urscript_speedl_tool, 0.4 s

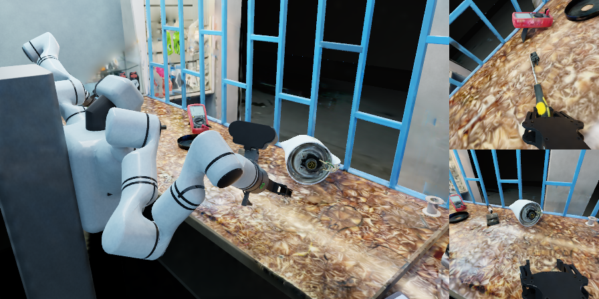R 119 418 745, 39 57 72, 88 0 -47, 62. L -490 525 1556, 50 73 46, 9 49 -87, 29. Camera 559, 0 39 92, 100 0 0

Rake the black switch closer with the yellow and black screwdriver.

speedl(in_tool([0.000, 0.000, 0.000, 0.00, 0.00, 0.00]), a=5) # right
rq_move(0) # right
speedl(in_tool([0.028, 0.088, -0.033, -0.09, 0.00, -0.08]), a=5) # left
rq_move(255) # left
